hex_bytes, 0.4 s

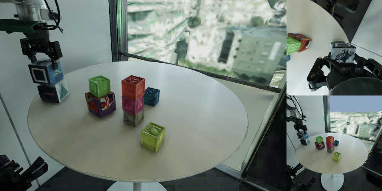R -369 248 632, -1 100 -2, -97 0 23, 87. Camera 386, 2 49 87, 100 -4 0

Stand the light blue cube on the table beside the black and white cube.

7F88047F9800800800000
